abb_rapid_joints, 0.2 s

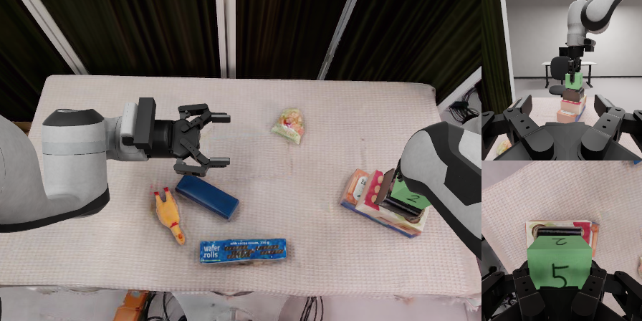R joints -30 -15 14 -148 4 136 139, 411 -376 204, 2 -2 -100, 40 92 -1, 64. L joints 3 12 1 -138 -89 89 105, 463 27 265, 4 -100 0, -100 -4 0, 85. Camera 180 2 852, 38 -1 -93, 4 -100 2
T_ROB_R: MoveAbsJ [-30.2,-14.5,13.9,-148.3,4.1,135.6,138.6], vmax, fine, tool0;
T_ROB_R: g_MoveTo 63.6;
T_ROB_L: MoveAbsJ [3.2,11.8,0.9,-138.2,-88.7,89.2,105.1], vmax, fine, tool0;
T_ROB_L: g_MoveTo 84.8;

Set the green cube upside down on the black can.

T_ROB_R: MoveAbsJ [-30.4,-12.8,13.8,-148.3,3.9,137.0,138.3], vmax, fine, tool0;
T_ROB_R: g_MoveTo 23.7;
T_ROB_L: g_MoveTo 84.7;
